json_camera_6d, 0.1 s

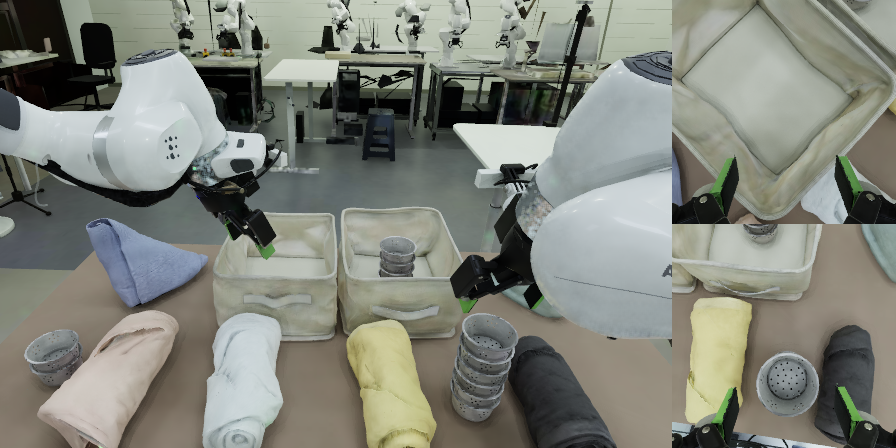R 213 104 559, -7 60 80, 99 -6 13, 87. L -145 37 737, 25 69 68, 72 34 -61, 86. Camera 562, 2 -88 -48
{"right": {"position": [0.213, 0.104, 0.559], "rotation": [-0.124, -0.801, 0.586, 0.990, -0.056, 0.133], "gripper": 0.087}, "left": {"position": [-0.145, 0.037, 0.737], "rotation": [0.649, -0.643, 0.406, 0.718, 0.342, -0.606], "gripper": 0.086}}

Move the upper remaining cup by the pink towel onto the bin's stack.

{"right": {"position": [0.213, 0.104, 0.559], "rotation": [-0.124, -0.800, 0.587, 0.990, -0.056, 0.133], "gripper": 0.087}, "left": {"position": [-0.177, 0.045, 0.726], "rotation": [0.655, -0.645, 0.393, 0.711, 0.350, -0.610], "gripper": 0.087}}
